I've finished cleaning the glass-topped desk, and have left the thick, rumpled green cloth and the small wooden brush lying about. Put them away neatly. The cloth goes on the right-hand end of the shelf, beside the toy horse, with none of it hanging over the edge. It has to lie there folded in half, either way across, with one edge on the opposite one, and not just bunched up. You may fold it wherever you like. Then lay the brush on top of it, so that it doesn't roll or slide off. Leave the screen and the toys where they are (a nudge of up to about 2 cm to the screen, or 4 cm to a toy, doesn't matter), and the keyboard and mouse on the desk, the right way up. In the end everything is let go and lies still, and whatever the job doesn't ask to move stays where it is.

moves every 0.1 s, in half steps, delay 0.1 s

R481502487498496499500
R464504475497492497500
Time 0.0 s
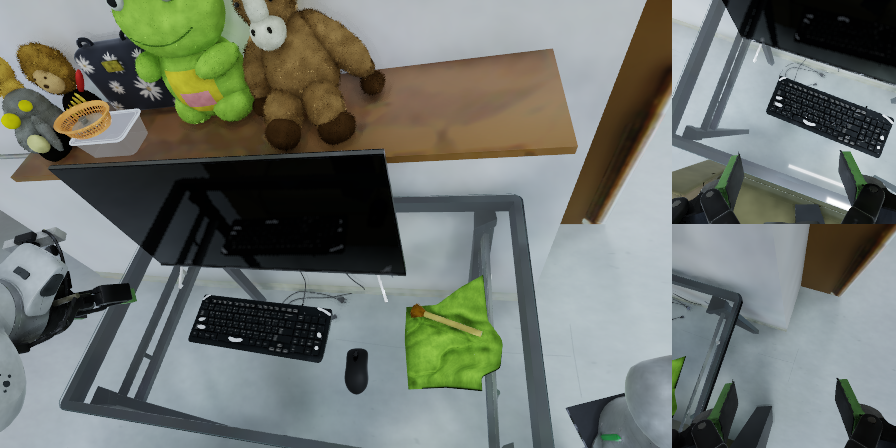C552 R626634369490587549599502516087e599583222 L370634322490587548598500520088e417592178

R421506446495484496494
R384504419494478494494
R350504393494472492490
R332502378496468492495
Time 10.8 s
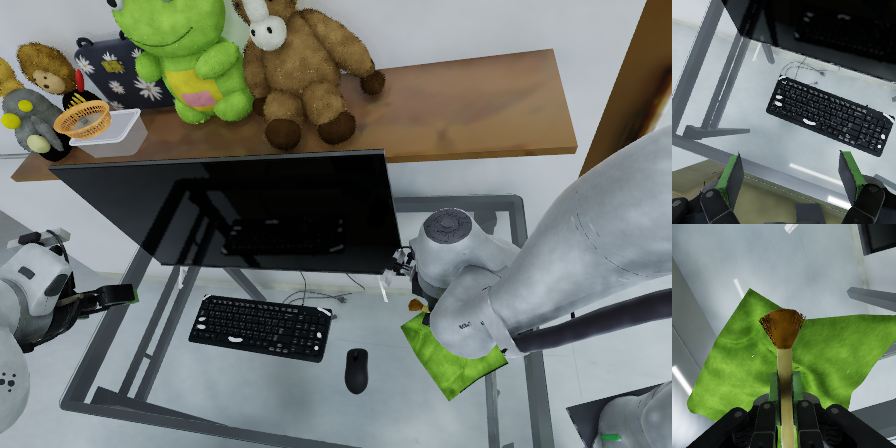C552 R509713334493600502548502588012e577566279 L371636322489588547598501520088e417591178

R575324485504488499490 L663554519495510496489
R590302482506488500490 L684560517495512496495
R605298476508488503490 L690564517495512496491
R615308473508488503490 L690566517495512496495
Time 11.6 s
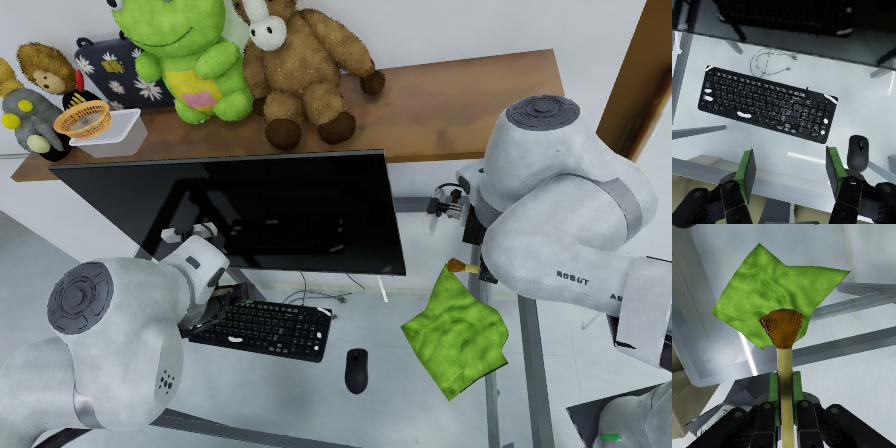C552 R533664332490599501536503593012e607575236 L420654326494591541600504507067e410588181

R645344508505490497490 L695582521487512494491
R646344517504492495490 L698582520485512493495
R648350537504492495490 L699586516484512492492
R647354551503492492490 L699590512482512492495
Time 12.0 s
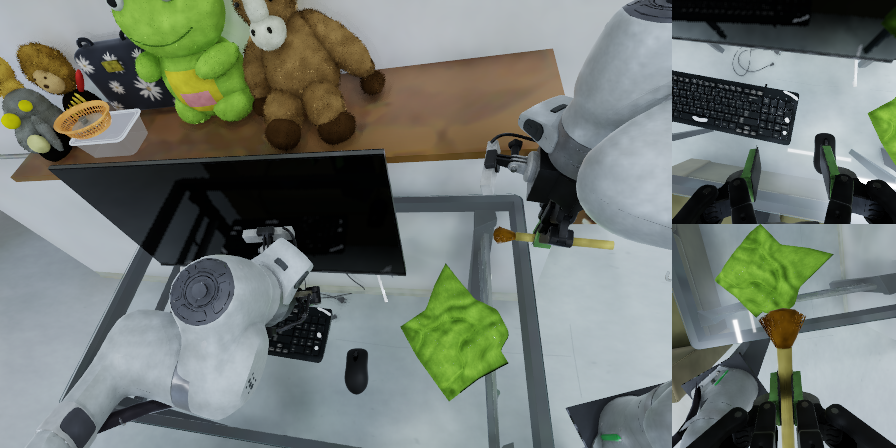C552 R552641332487599502529502596012e615584226 L446666328495592539600505500058e412578194

R642366579503492492490 L697594509482512492492
R639376601501492492490 L691598509484510492495
R628394629497492491490 L686598512485510495492
R620410652493492489490 L686598512485510495500
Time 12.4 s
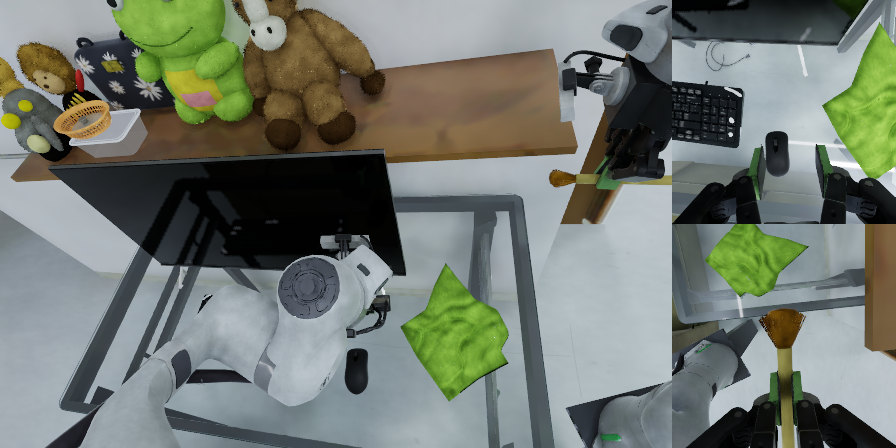C552 R571621342484599506523498597012e616582228 L474680326498594533600505493050e418570215

R608428669492492487490 L650590506482510496492
R575454628490496486490 L629564512483506488500
R545474580491500484490 L594534515485502482500
R545470585492498485490 L605546514483502482500
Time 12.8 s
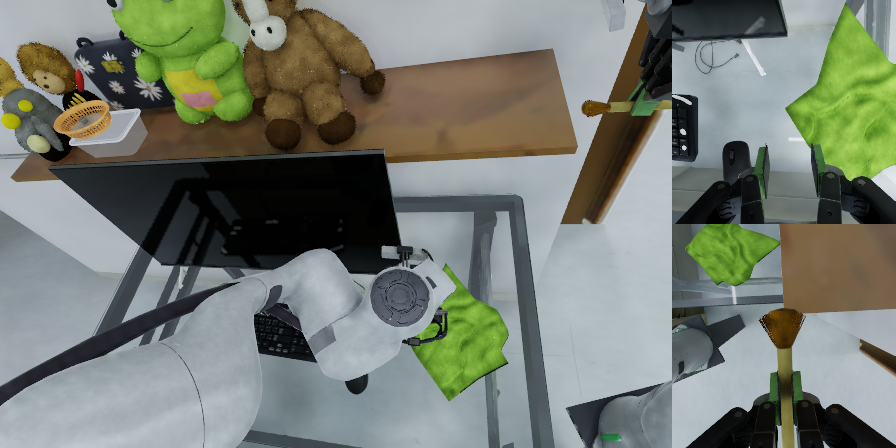C552 R584611362483598504518499598012e612573244 L493694326497595532599508487042e420567244

R552462591496496488490 L601570506483504488500
R568454607497496491490 L600598498485506495500
R566460600497498491490 L585604491485506499500
R554468590495498490490 L567592495489504503500
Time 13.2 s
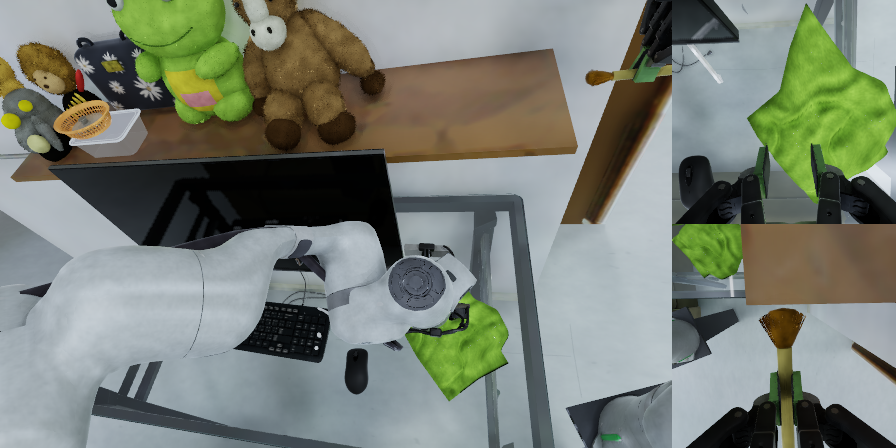C552 R590607374484599504514498599012e608568256 L506702327504597526599500484041e413573272

R533476564494500492490 L544558506495502503500
R521480543494500494490 L529530514
R511484523493502496490 L518508516
R507488511495502496490 L509498516506498502500
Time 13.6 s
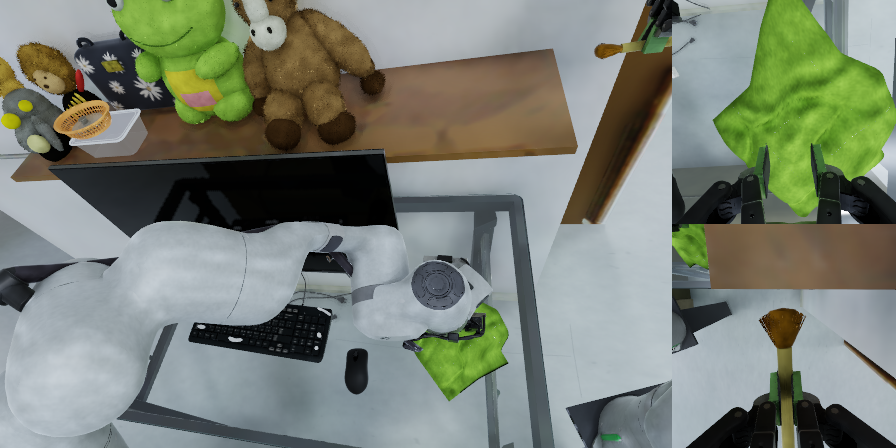C552 R595605384486599504513498599012e605566266 L512713326505598520598499482041e417582285

R505490504495502496490 L506494513506498502500
R504492501 L505494510506500502500
R504492499495504496490 L505496510506500502500
R506494500497504497490 L505496510506500502500
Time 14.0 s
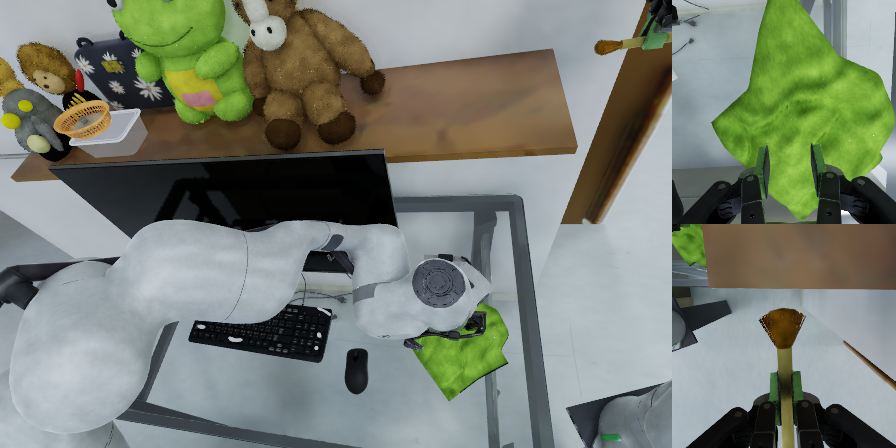C552 R595604385487599503512498599012e604566268 L512713326505598520598499482041e417582286

R506494502 L504496508
R505498504 L503498505
hold
hold
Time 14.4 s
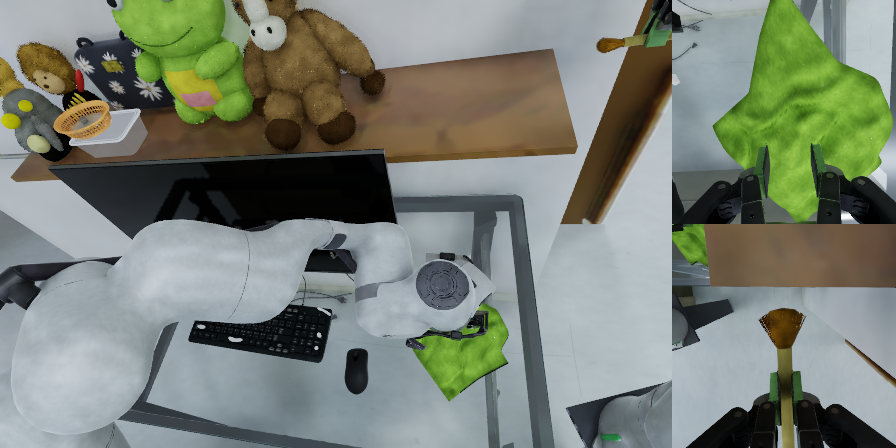C552 R595604385487599502512499599012e604565269 L513712327504597522598500482041e417582286

hold
hold
hold
hold
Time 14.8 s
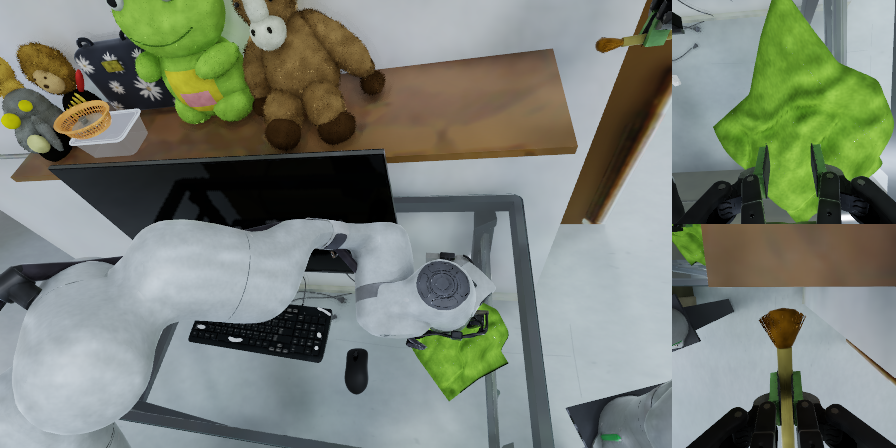C552 R595604385488599502513500599012e603565269 L513712328504597522598500482041e418582286

hold
hold
hold
hold
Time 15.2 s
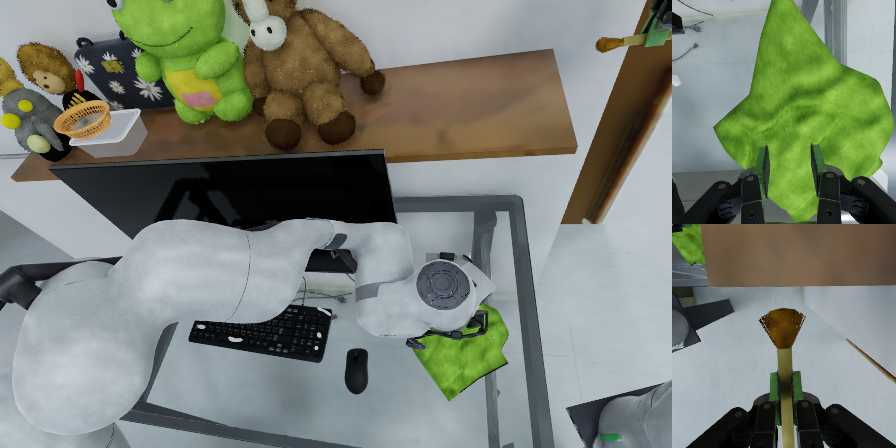C552 R595604385488599502514500599012e603565269 L513712328504597522598500482041e418582286

hold
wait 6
L503506497
L503510497500498500500
L506514496
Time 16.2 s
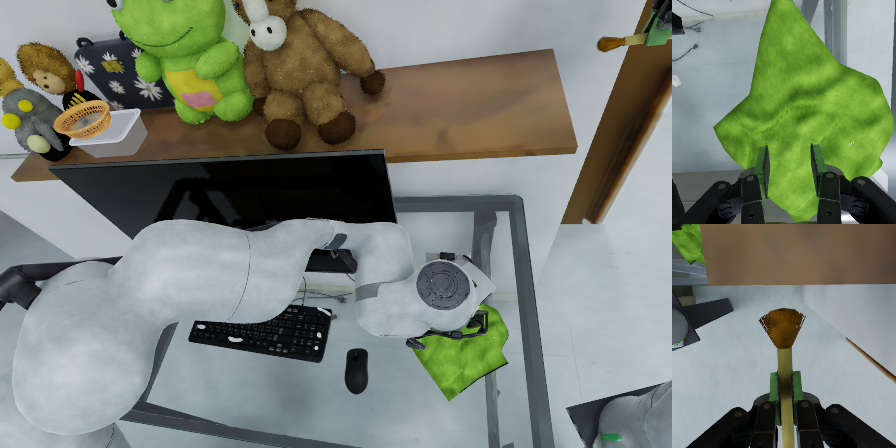C552 R596603385488599502514499599012e604565269 L513712328504597522598500482041e418582286

L506518494
L508522494
L508522496
L509524497498496499500
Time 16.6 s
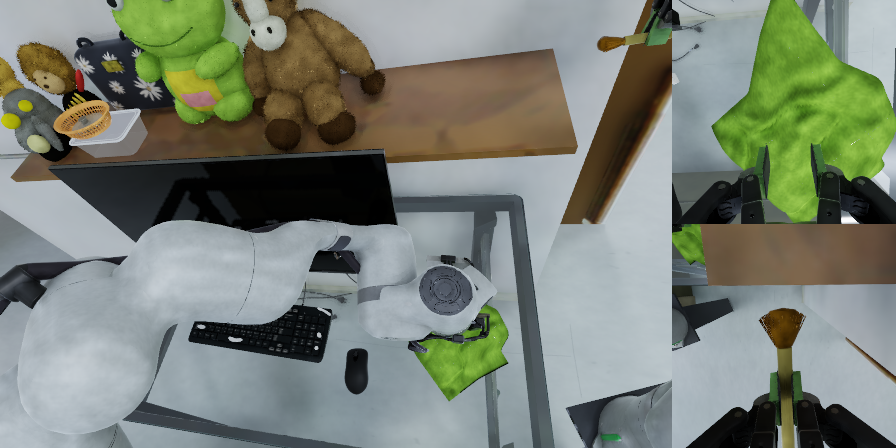C552 R596603385488599502514499599012e604565269 L513714327503597523598501483041e419583286

L511524497
L513522500
L513522500
L512522502
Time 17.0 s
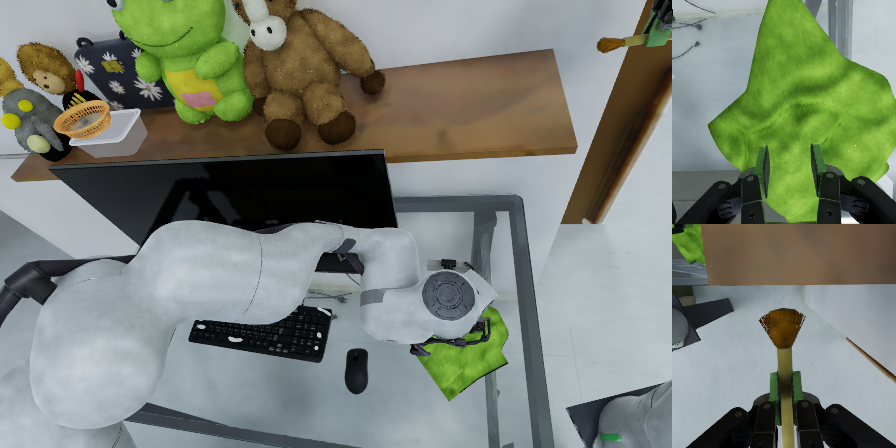C552 R596604385488599502514500599012e604565269 L513717326502597523599501484041e420584287

L512518502
L512520502
L512522502
L510520501
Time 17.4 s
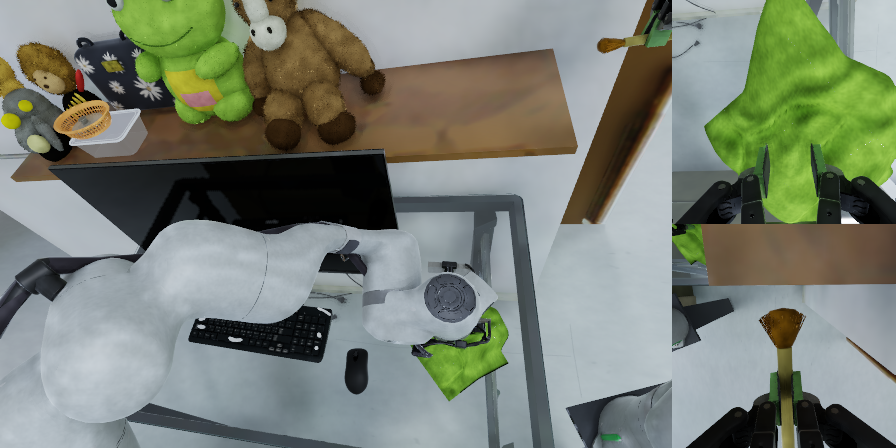C552 R596604385488599502514500599012e604565269 L513719326502597523599502484041e421585288

L513522500
L513522500
L513518500
L513520500
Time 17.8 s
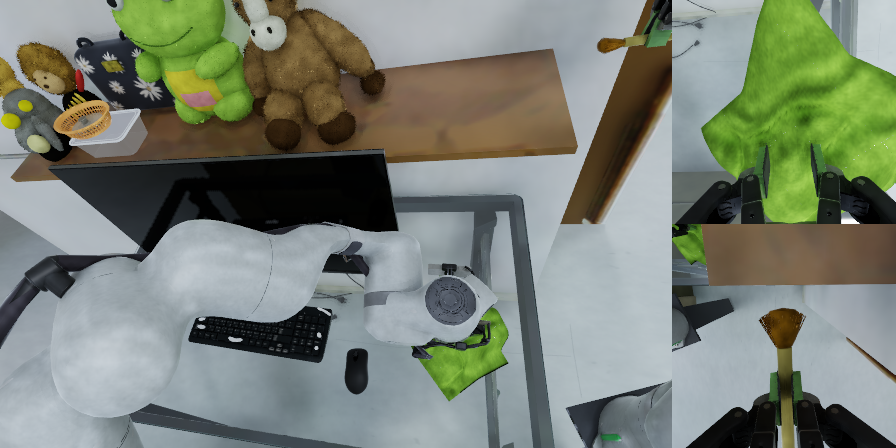C552 R596604385488599502514500599012e604565269 L513721326502597523599502484041e422586289

L512522502
L512520502
L512522502
L510524501
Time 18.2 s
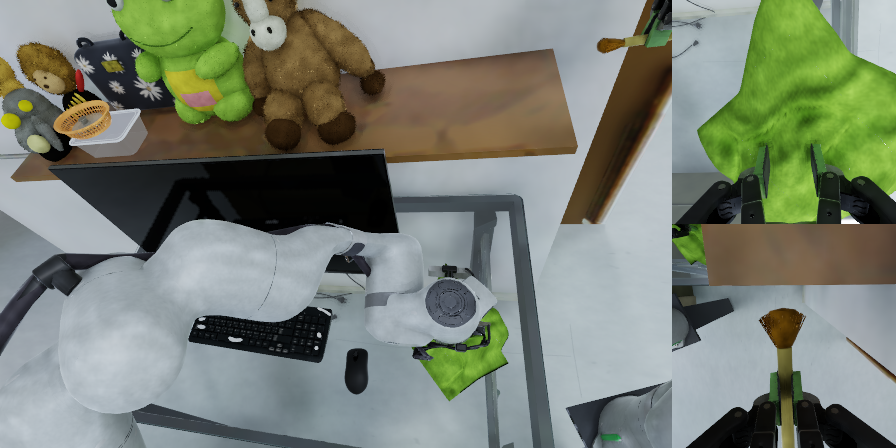C552 R596604385488599502514500599012e604565269 L513723327502597523599502484041e422587290

L500500500500500500500
L500500500
hold
hold
L500500500500500500460
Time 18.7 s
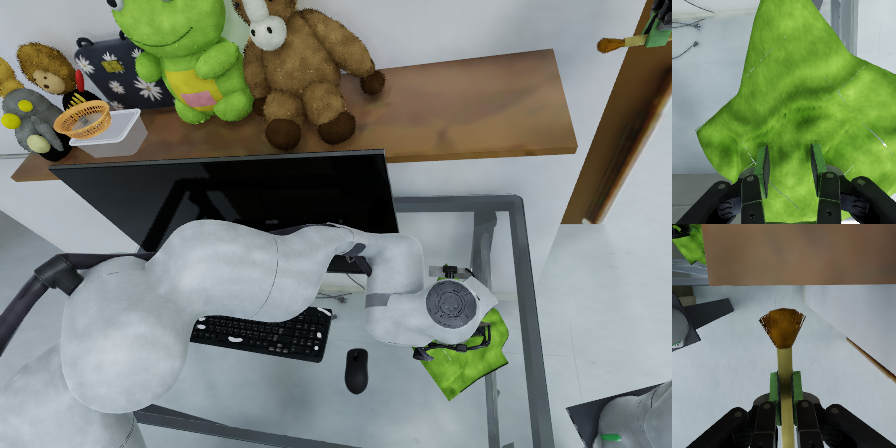C552 R596604385488599502514500599012e604565269 L513723327502597524599502484041e423587290

L500500500500500500460
L500500500500500500460
L496502499499500502474
L494504498499500502490
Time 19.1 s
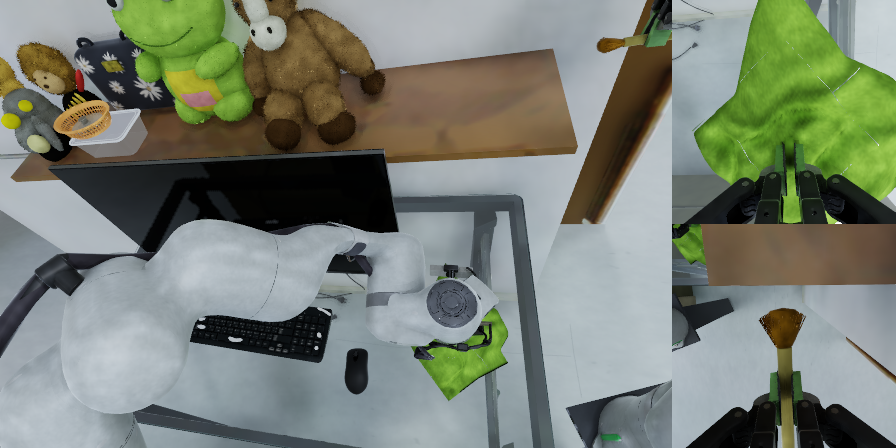C552 R596604385488599502514500599012e604565269 L514722327503597524599501484010e423587290

L494504498499500502491
L494504498499500502491
L494502498499500502491
L494502498
L494502498
L494502498
L494502498
L494502498
L494500498
L494500498
L494500498
L494500498
L494500498
L494500498
L494500498
L496500499
L497476497
L497452497
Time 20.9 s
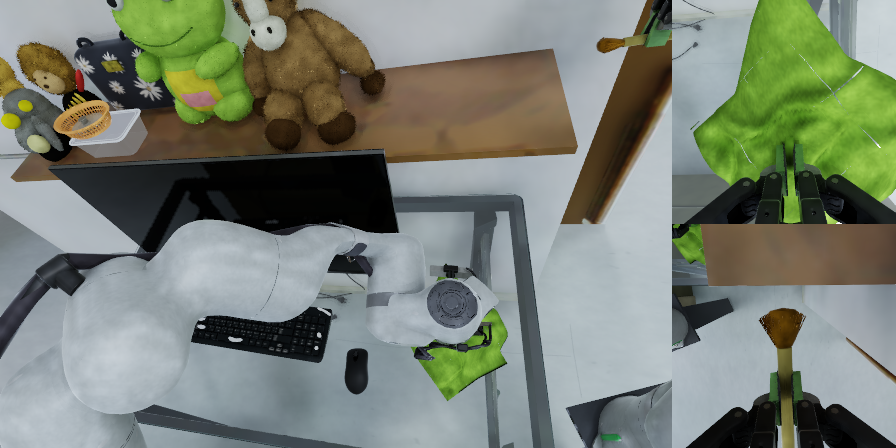C552 R596604385488599502514499599012e604565269 L514723327502597524599502484010e423587289

L496410499
L501374498
L503346503505514497491
L502332507508524496491
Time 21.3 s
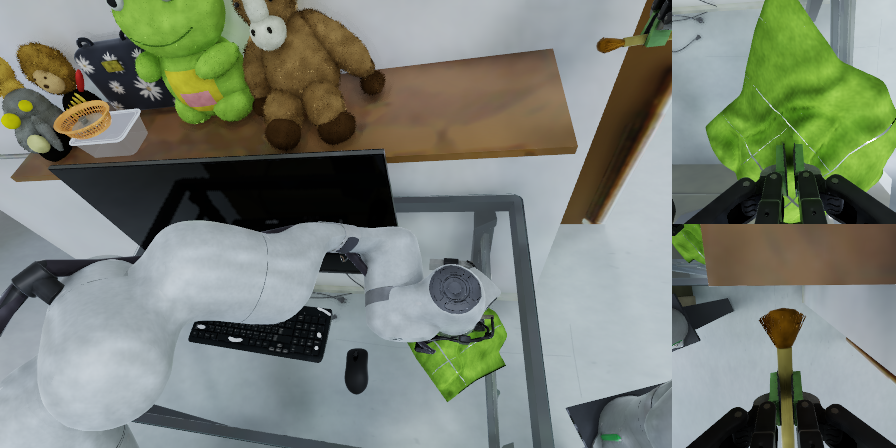C552 R596604385488599502514499599012e604565269 L514714326501598520599503484010e421583285

L500328506509548497491
L499330508511566497491
L498340512513572498491
L496386513513554498491
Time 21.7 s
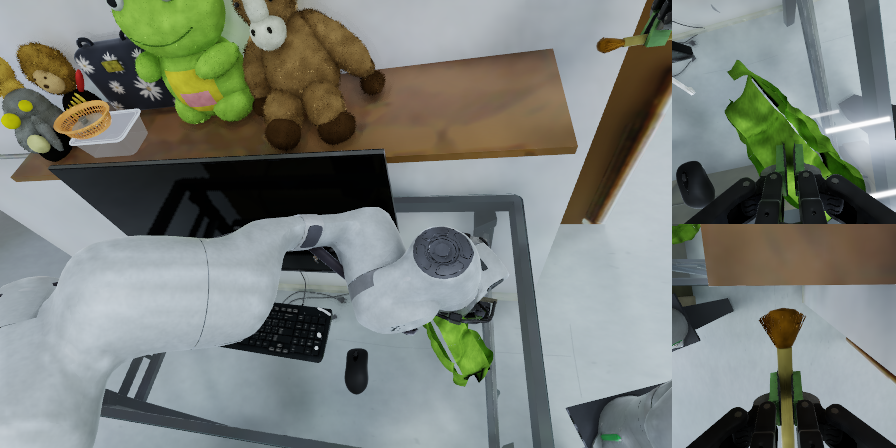C552 R596604385488599502514499599012e604565269 L516690325508598518592499461010e415573271

L494410517515544499491
L499426515513538500491
L507418517513542498491e458494492
L512408521511546497491e435502531
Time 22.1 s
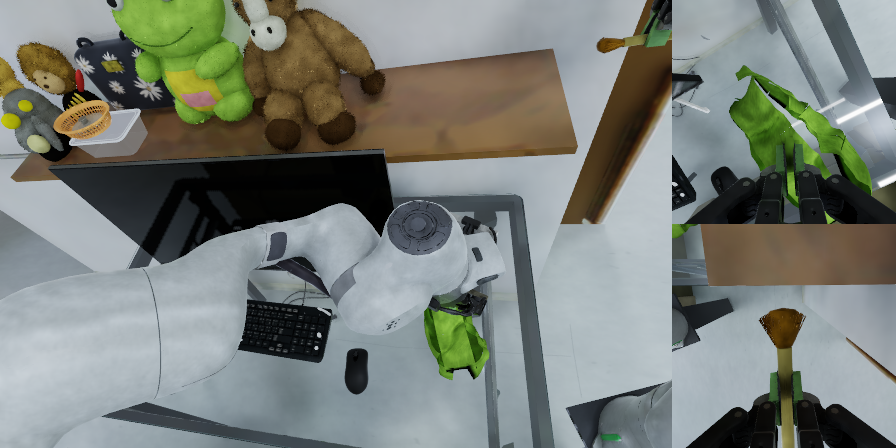C552 R596604385488599502514499599012e604565269 L514678325512598517580501440010e412568258

L518414521508540494491
L525412519503532491491
L525424521502522488491
L522436522504514489491
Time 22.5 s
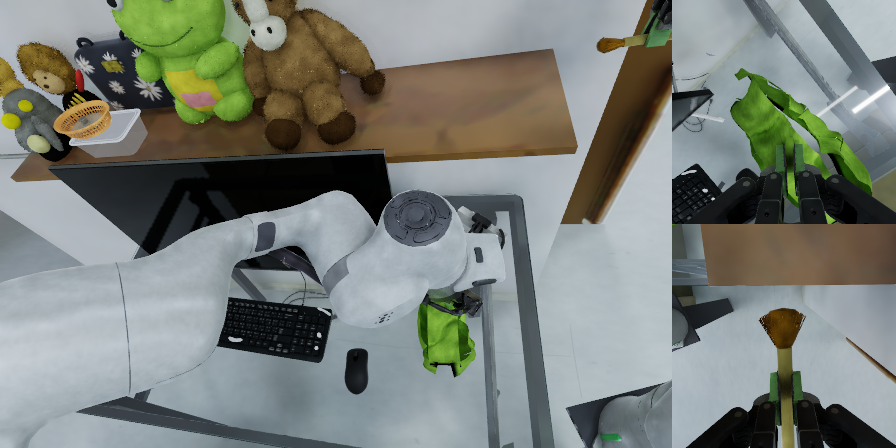C552 R596604385488599502514499599012e604565269 L513672324512598517569504427010e408567259

L520446522506508489491
L520450522508506490491
L520452523508504490491
L520452523508504490491
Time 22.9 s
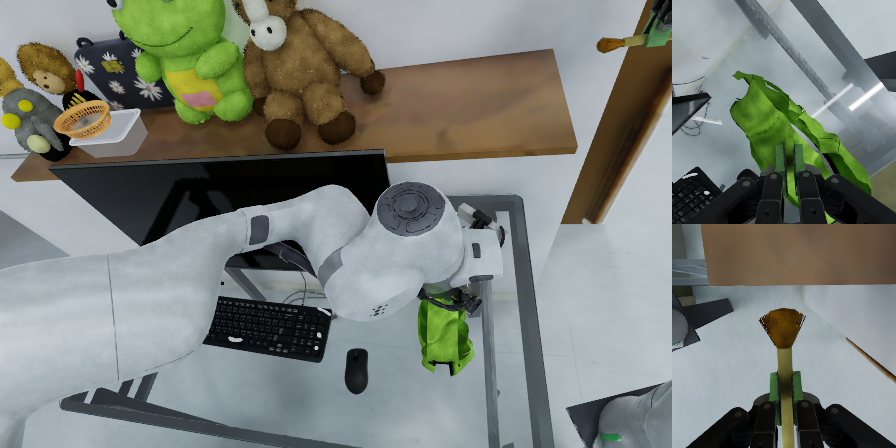C552 R596604385488599502514499599012e604565269 L514671325514598516566503425010e405568261

L516458520505502491491
L513470513503502492491
L507486504
hold
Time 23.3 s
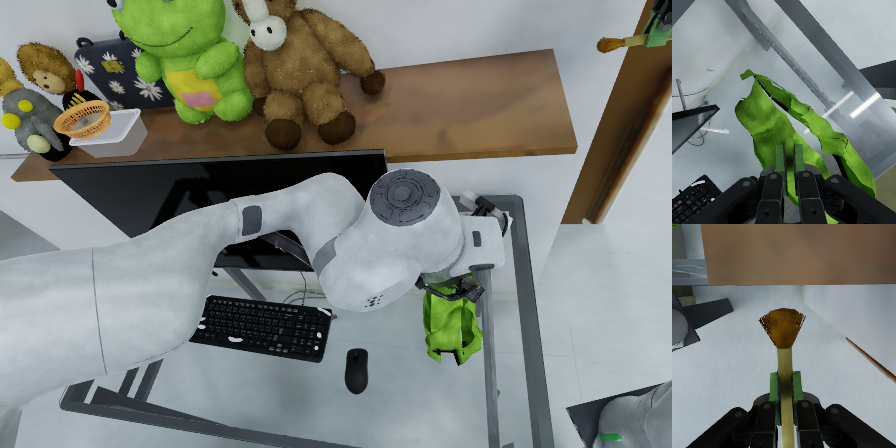C552 R596604385488599502514499599012e604565269 L516665327518597518565502424010e403568262

L499502497
L499504497
L499506497
L499506497
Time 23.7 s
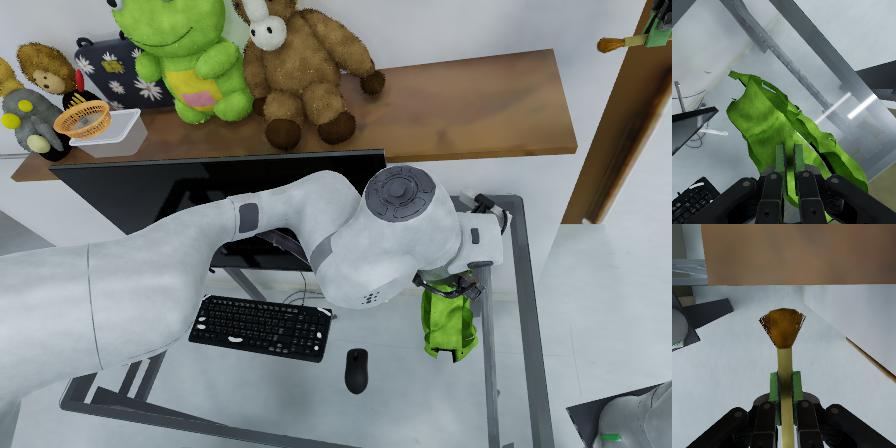C552 R596604385488599502514499599012e604565269 L516664327519597518565501424010e402569263

L498506499
L498506499
L500506500
L500504500
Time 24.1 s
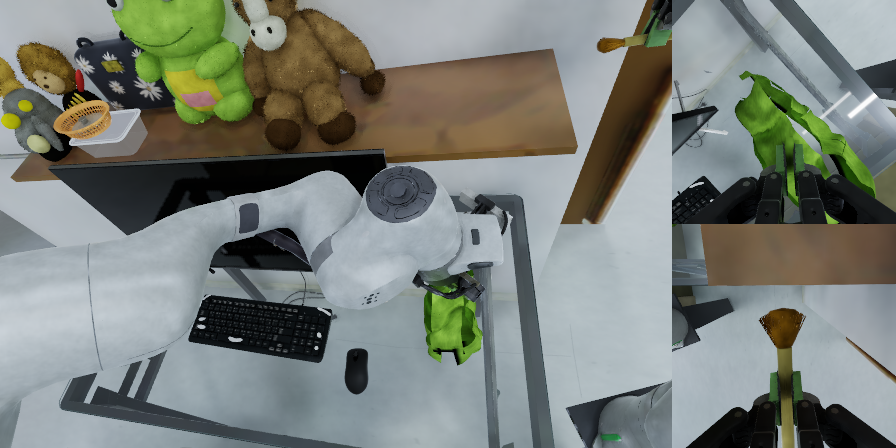C552 R596604385488599502514499599012e604565269 L516665327519597518565501424010e402569263

hold
hold
hold
hold
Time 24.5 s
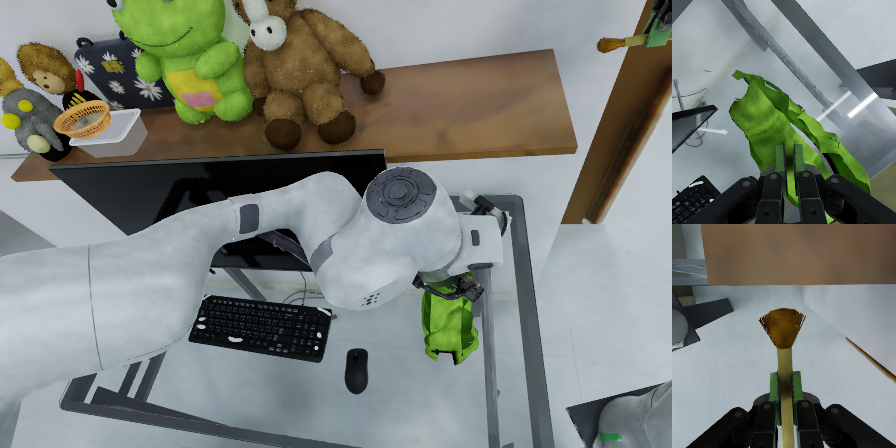C552 R596604385488599502514499599012e604565269 L516665327518597517565501424010e402569263

hold
hold
hold
hold
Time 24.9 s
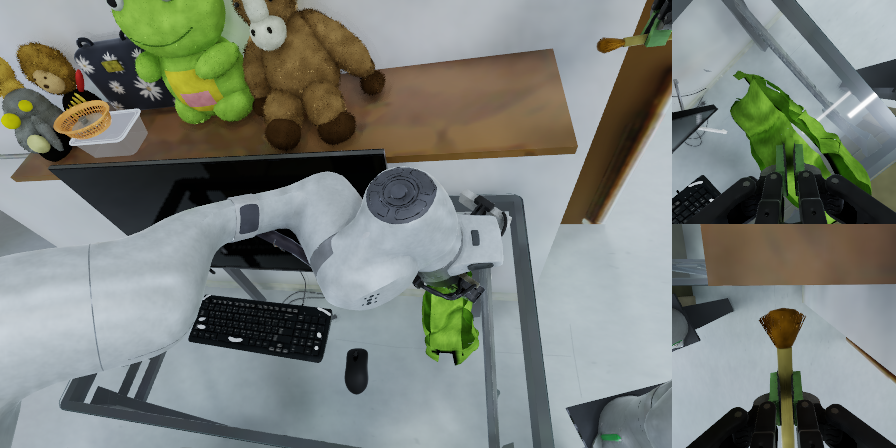C552 R596604385488599502514499599012e604565269 L516665327518597518565502424010e402569263

hold
hold
hold
hold
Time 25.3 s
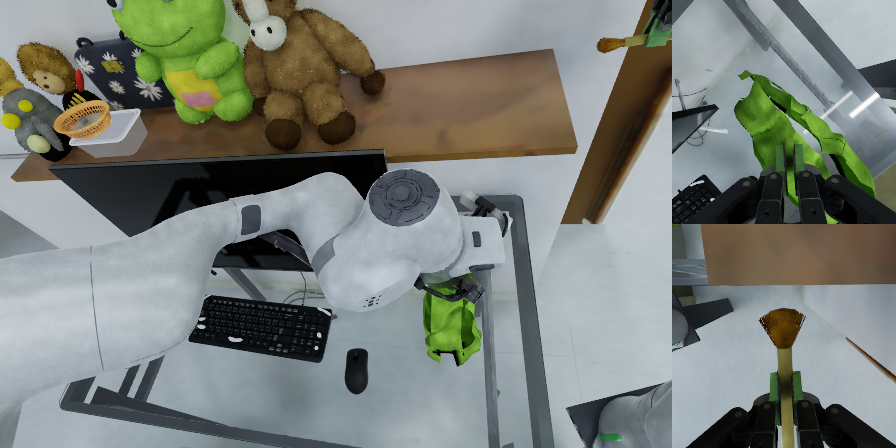C552 R596604385488599502514499599012e604565269 L516665327517597518565502424010e403568263

hold
hold
hold
hold
